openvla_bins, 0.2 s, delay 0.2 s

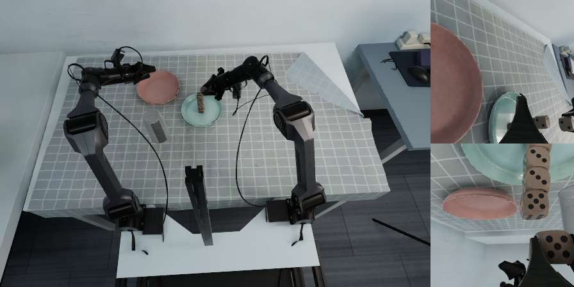R -37 -212 997, -78 22 59, -8 89 -45, 26. L -260 -282 988, 73 -27 63, 60 -20 -78, 49. Camera 937, -2 -46 -89

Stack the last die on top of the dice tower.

125 128 130 129 129 129 0 128 128 128 128 128 128 127
